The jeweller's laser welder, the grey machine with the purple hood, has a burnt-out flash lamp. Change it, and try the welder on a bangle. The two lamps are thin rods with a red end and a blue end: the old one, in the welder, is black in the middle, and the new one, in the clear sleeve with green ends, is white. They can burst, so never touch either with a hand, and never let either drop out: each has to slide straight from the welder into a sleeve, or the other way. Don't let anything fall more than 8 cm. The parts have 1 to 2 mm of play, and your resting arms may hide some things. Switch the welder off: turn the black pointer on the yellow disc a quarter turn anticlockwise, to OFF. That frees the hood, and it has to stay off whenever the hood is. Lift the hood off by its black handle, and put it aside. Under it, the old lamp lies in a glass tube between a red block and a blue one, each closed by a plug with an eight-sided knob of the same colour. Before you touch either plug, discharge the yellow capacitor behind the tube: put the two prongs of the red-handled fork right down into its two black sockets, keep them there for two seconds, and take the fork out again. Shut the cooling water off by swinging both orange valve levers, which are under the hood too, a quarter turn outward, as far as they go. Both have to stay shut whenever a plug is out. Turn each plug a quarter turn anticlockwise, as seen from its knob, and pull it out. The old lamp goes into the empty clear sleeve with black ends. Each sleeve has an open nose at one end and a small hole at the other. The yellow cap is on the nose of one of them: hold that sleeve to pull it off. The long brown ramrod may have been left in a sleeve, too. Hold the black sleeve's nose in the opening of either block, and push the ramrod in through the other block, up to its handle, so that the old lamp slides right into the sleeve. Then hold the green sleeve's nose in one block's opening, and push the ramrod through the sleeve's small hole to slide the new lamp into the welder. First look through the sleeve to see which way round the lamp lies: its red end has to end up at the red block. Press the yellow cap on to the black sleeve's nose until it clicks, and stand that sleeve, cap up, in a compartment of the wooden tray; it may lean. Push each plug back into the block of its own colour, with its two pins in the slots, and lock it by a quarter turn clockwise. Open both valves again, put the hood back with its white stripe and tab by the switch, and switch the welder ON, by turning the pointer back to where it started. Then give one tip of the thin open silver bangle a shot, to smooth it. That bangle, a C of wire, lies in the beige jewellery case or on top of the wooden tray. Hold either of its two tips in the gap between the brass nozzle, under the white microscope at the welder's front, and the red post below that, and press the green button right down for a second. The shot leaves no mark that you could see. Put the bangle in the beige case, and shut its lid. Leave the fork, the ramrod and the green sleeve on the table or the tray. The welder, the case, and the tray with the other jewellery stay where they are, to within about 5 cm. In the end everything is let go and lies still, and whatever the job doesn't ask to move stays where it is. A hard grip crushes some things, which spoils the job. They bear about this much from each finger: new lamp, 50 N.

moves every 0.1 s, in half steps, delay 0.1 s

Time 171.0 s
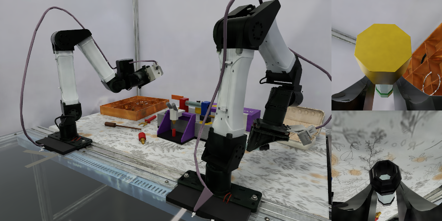C515 R568580416481598498468492406022 L478533537553489584539591488021

R485538524521498516490 L558448458522526530490
R488528526521500512490 L552460462518524528490
R494518528521500507490 L547466464517522525490
R493514525519500506490 L548464462515522524490
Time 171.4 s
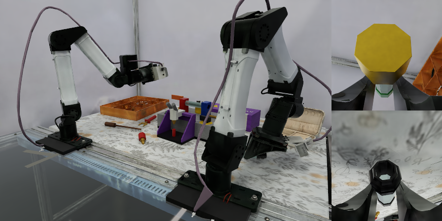C515 R567587416476597500469492405022 L487529534564493577521597492021

R488512521516500507490 L537460466515518516490
R489504519516502507490 L532460468512516512490
R487500518516502509490 L526460472512514508490
R489498519516502507490 L526460472512514508490
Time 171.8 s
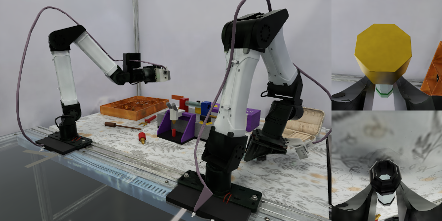C515 R567589417476597501469493405022 L492529531570499571508600494021

R490498517516500507490 L524456471511514505490
R490498517516500507490 L524456471511514505490
R490498517515500507490 L524454471512514503490
R490498517515502507490 L521454472512514503490
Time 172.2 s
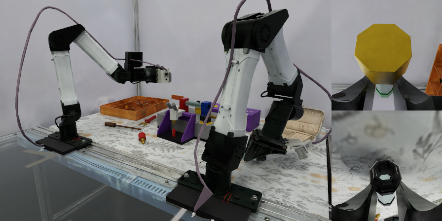C515 R567589417476597502469494405022 L495530530573503568500600496021

R490498517514502508490 L516456474510510498490
R490498517514502508490 L512456479509508495490
R490498517514502508536 L506456481508506493490
R490498517514502508536 L506454483507506490490
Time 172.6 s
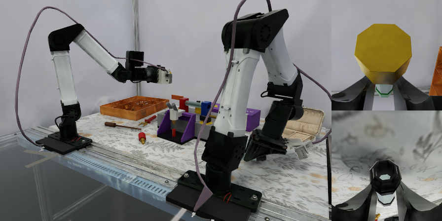C515 R567589417476597502470494405023 L497530528575505566496600497021

R490498517514502508534 L506454483507506490490
R491498516513502506500 L506452483507506490490
R490496513511500505500 L505452485507504490490
R492496507507500503500 L503452484507504490490
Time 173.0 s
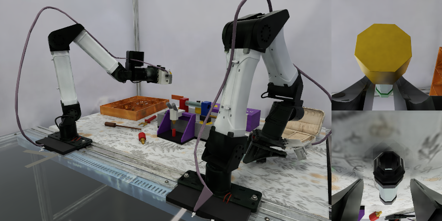C515 R567589418474596505469496405057 L497530528575506566495600497021

R495496506505500502500 L503452484508504488490
R496496505 L503452484506504487490
R496496505 L503452484506504487490
R496496505 L503452484506504487490
R496496505 L503452484506504487490
R496496505 L503452484506504487490
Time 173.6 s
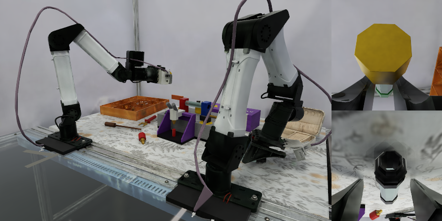C515 R566589418473596506469497405057 L497530528575506565495600498021

R496496505 L502454486505504489490
R497496503 L501466492504502491490
R498496504 L501484498
hold
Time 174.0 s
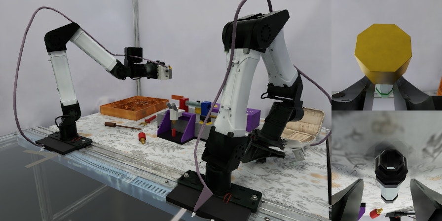C515 R566589419473596507469498405057 L497524526577500564500600500021

L502504501
L502504501
L502504501
L502504501
L502504501
L502504501
L502504501
L502504501
L502504501
R502458501 L502504501
R503418503503500499500 L502504501
R506400511509500495500 L502504501
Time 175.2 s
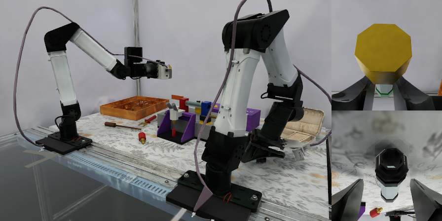C515 R566588419472596507469498405057 L497523526577500564500600500021

R507400519514498493500 L502506501
R503420523518498495500 L502506501
R500436529520498496500 L502508501
R506436555530496492500 L502508501
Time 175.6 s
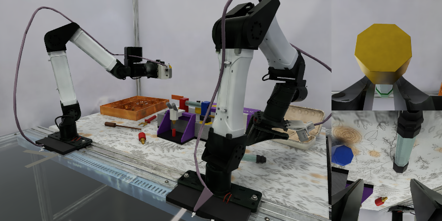C515 R569574423478596515469508405057 L497523526577499564501600501021

R512428580542494486500 L502508501
R514426596547492484500 L502508501
R514430605548492482500 L502508501
R514442596542494484500 L502508501
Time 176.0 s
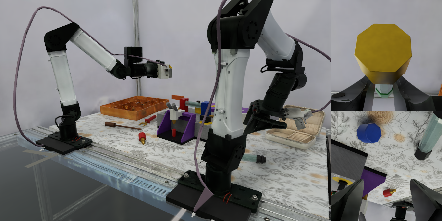C515 R570566431482594530473524407057 L497523526577499564501600501021

R513436607548494482500 L502508501
R510426619555492481500 L502508501
R500412636561490482500 L500506500
R491402645565488483500
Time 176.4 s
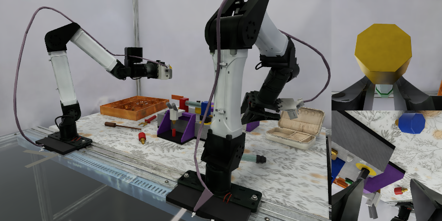C515 R569560443485588545479542412057 L497523526577500564500600500021

R477394648568486487500
R466390647569484489500
R460394631562484493500
R460398618560484494500
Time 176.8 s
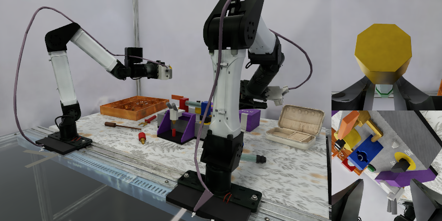C515 R564551461484575564489563423057 L497524526577500564500600500021

R460402607556484497500
R477422580544490496500
R470424576543488497500
R464426576542486499500
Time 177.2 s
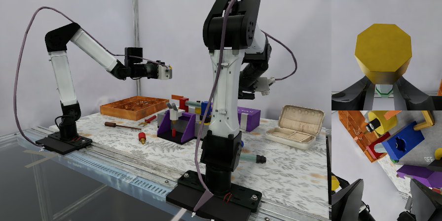C515 R557542472479562575494576436057 L497524526577500564500600500021

R451422583545482498500
R437422586546478501500
R435424585548478502500
R439424582547478504500
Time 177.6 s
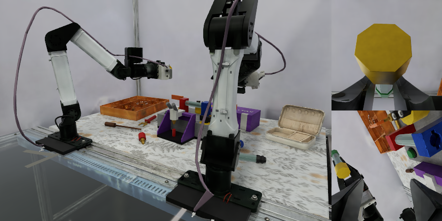C515 R549536480472551581499585447057 L497524526577500564500600500021

R434422578549478503500
R429424573549476504500
R429424569547478504500
R425426565549476504500
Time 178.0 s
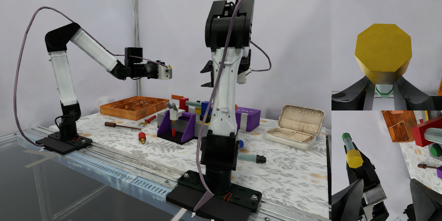C515 R539531489462538585501592460057 L497524526577500564500600500021

R422424561549474504500
R426426557549474504500
R421430554549474504500
R423436549547474504500
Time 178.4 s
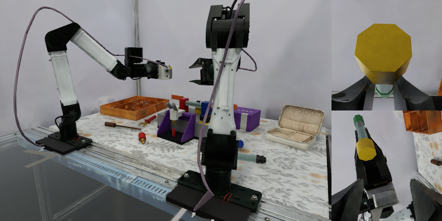C515 R528526496451524584502596473057 L497524526577500564500600500021

R426442543544476505500
R440446535540480505500
R453456527533484504500
R463462523529486504500
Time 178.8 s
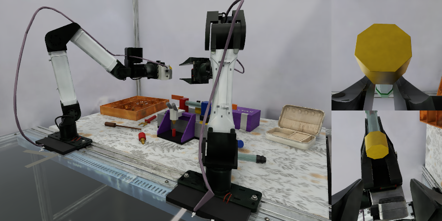C515 R518524502442513580502599485057 L497524526577500564500600500021

R466468522525488503500
R467472520521490503500
R468476516519490502500
R471474515519492502500
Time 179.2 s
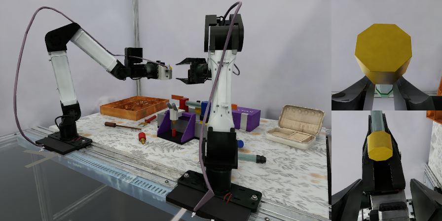C515 R514524504438509578501599489057 L497524526577500564500600500021

R473476516519492502500
R475478517518492504500
R476478513516492503500
R482476511516494503500
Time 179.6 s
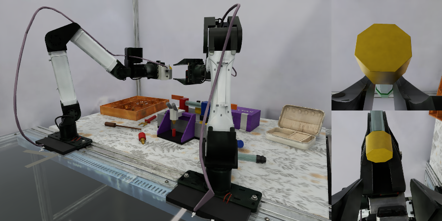C515 R511525505436507576500600491057 L497524526577500564500600500021

R485472509515496500500
R488470508515498500500
R490472508515498500500
R490474508515498500500
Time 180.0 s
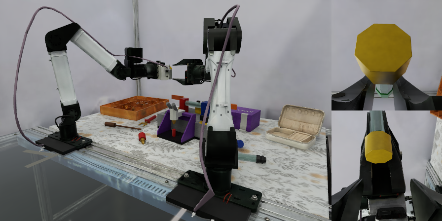C515 R510525505435506576500600492057 L497524526577500564500600500021

R490474508515498500500
R490474508515498500500
R490474508515498500500
R490474508515498500500
R490478507513498501500
R494482504509498500500
R499490502
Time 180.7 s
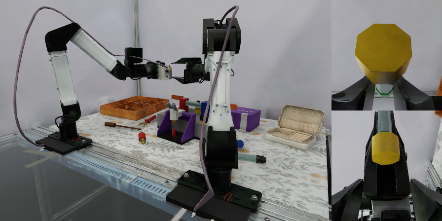C515 R509523506434503575500600496057 L497524526577500564500600500021

R501494503
hold
hold
hold
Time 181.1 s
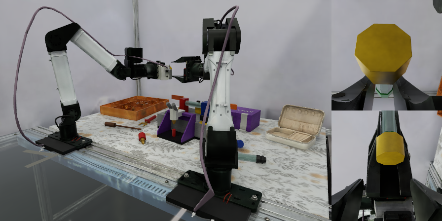C515 R509521506434502575500600497057 L497524526577500564500600500021

hold
R490502513
R480502526
R472502533
R472506533
R478506530499504502500
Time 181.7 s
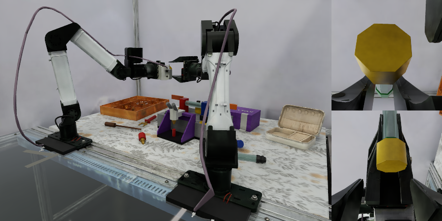C515 R505521509432501573500600499057 L497524526577500564500600500021

R494506524499508502500
R498504523499508502500
R499502522499508502500
R496498524500508500500
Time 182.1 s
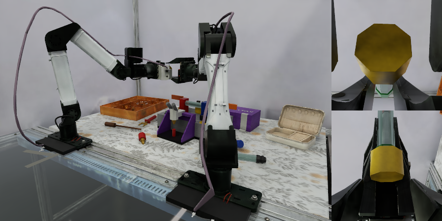C515 R503523512431501572500600498057 L497524526577500564500600500021

R492498523500508500500
R492500523499508502500
R495504520497508501500
R501506518497508501500
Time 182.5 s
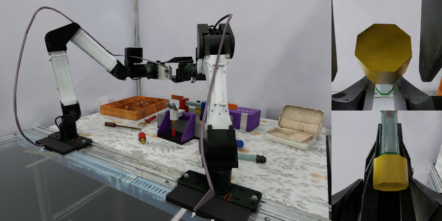C515 R500522514431500573500600500057 L497524526577500564500600500021

R505504513497508501500
R507502510497508501500
R507502510497506501500
R505502509497506501500
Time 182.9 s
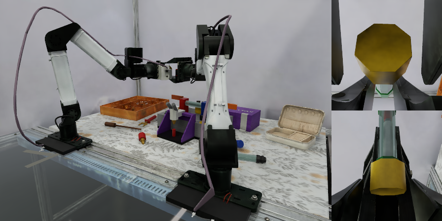C515 R500522515432500573500600500057 L497524526577500564500600500021

R505502509497506501500
R506502507497506501500
R506502507497506501500
R506502507497506501500
R506502507497506501500
R506502507497506501500
R506502507497506501500
R504502506
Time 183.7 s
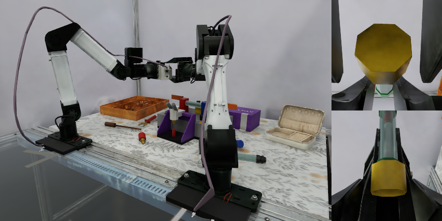C515 R500522515432500574499600500057 L497524526577500564500600500021

R503504503
hold
hold
hold
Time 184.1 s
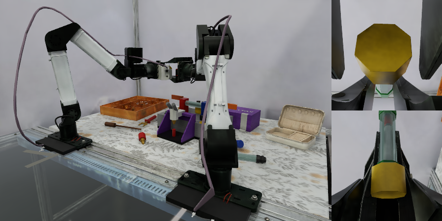C515 R501522516433500575499600499057 L497524526577500564500600500021

R500504500498500499460
R500504500498500499460
R498502499498500499460
R500500500500500500467
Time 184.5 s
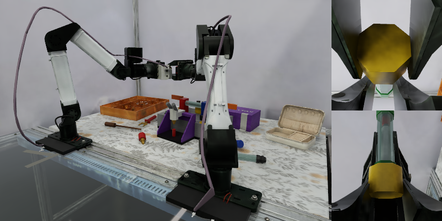C515 R501523516433500575499600499035 L497523526576499564500600500021

R500502500500500500466
R500500500500500500466
R503500493
R507502485
R510502478
R513502471
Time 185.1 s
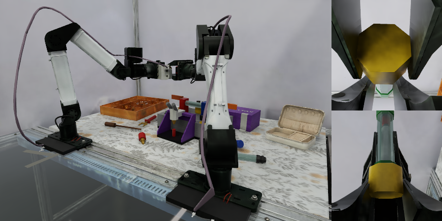C515 R501523516434500575499600499035 L497524526577500564500600500021

R515500463
R517494457 L500494500
R515488461 L499486502
R515488461 L498486505502496495490
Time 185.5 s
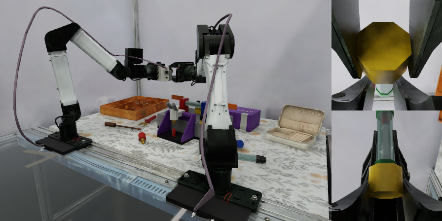C515 R502525514435501576498600497035 L499526525578502562498600499021

R515488463 L493486510502496495490
R514488460 L492486512502494495490
R514488458 L489486515502492495490
R515488456 L485486518502490495490
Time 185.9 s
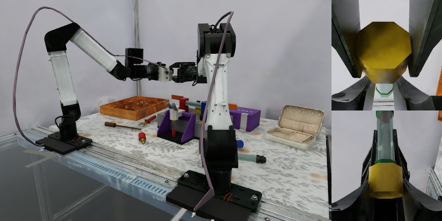C515 R503525512435501576498600497035 L500526523581502559498600499021

R516488455501494498490 L483486523502488495490
R514488458501494498490 L480486526502486495490
R511488466501494498490 L480486526502486495490
R509490471503494497490 L480486526502486495490
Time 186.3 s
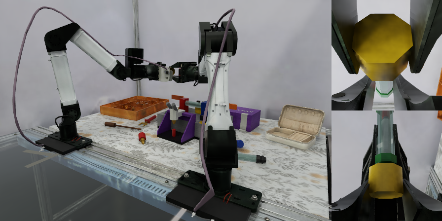C515 R504524509435501576498600497035 L500525523581502559498600499021

R507488475503496497490 L485488519502490496490
R504488476 L488492517502492496490
R506486476 L489492515501492498490
R506486476 L489492515501492498490
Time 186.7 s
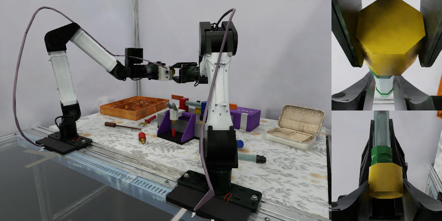C515 R504525509435501576498600497035 L499525524579501561499600500021

R506486476 L489492515501492498490
R506486476 L489492515501494498490
R506486476 L490492513501494498490
R505486480 L492492512501494498490
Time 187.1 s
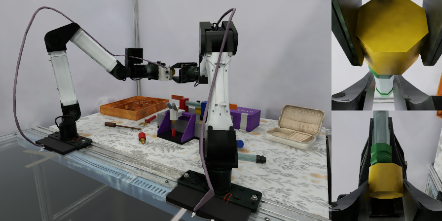C515 R505525508435502576498600496035 L499525524579501561499600500021

R503486488 L493492510
R502494495 L494492508
L494492508
R500506500 L496492509
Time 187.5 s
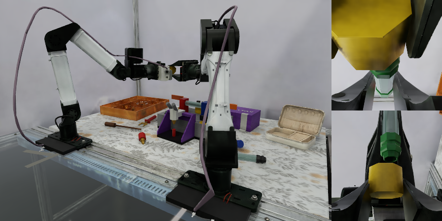C515 R505522506434500575499600499035 L499525525578501562499600500021

R502506501 L497492507
R501506503 L496492509
R501504503 L496492509
R501504503 L497492507
R501504503 L497492507
R501504503 L496492509
R501504503 L497492507
R501504503 L497492507
R513500475 L497492507
R528494449 L497492507
R528492449 L497492507
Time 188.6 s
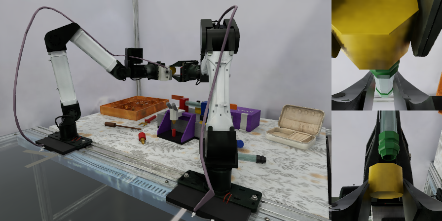C515 R506524504434501575499600498035 L499525525578501562499600500021

R529478451500500500490 L497492507
R523478458500500500490 L497492507
R520496461493500501490 L498492505
R519506467488502501490 L499494502
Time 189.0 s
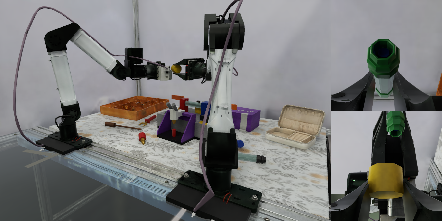C515 R511520497435501576499600499035 L498525525577501563499600500021

R519510478488504503490 L479510488490494507490
R515512482486504502490 L456526476479486517490
R509514491488502503490 L458528477479488517490
R520516485480506504490 L449550468471484524490
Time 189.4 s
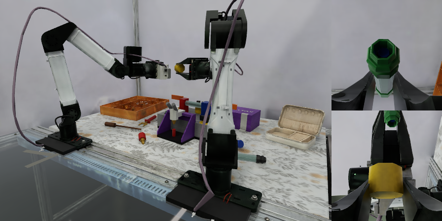C515 R514520493437503578499600495035 L494523525575503566499600497021

R532518477475512506490 L448580465464484532490
R551528464464518508490 L439610459456480544490
R565532459456524509490 L433612454453480547490
R571544460449528510490 L428612454452480548490
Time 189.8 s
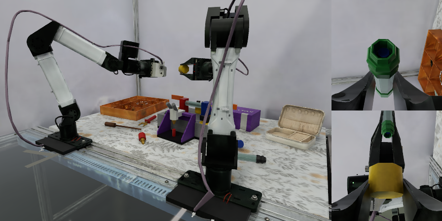C515 R520520489441509580496599486035 L487527520569518570491598484021

R573562460445528510490 L427608454450480548490
R575576461440530512490 L428604450450480548490
R575584461437530513490 L425604447450480548490
R574586459437530513490 L423604443450482548490
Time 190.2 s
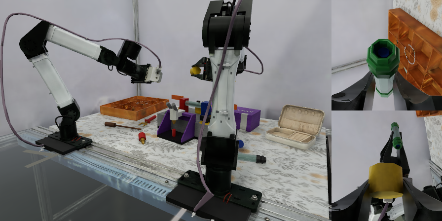C515 R531524482452523585490594468035 L478538514557544569477590462021

R573582456438530511490 L416604442450482548490
R549560469455520508490 L433580454463486538490
R549552469457520507490 L434578452463486538490
R553544469457520507490 L433578450462486540490
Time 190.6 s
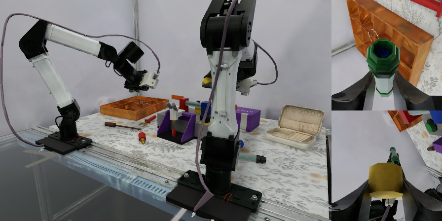C515 R542534476461542582479582447035 L469547509544564564469577444021

R546532477467518505490 L445566456467490533490
R554538472463520505490 L438576452463490538490
R554550467457522507490 L430582446461488542490
R546542475464518506490 L440570453465490539490
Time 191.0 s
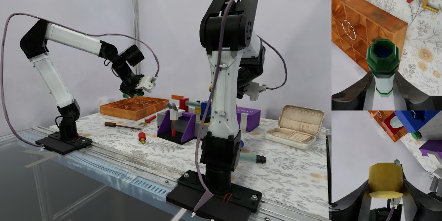C515 R549539472468553578472573438035 L463553504534575557466566433021

R554550472459520508490 L432572452464488541490
R556562468456520511490 L426572449461488542490
R547558473460518511490 L433562454466490537490
R554564467456520509490 L425566448461488542490
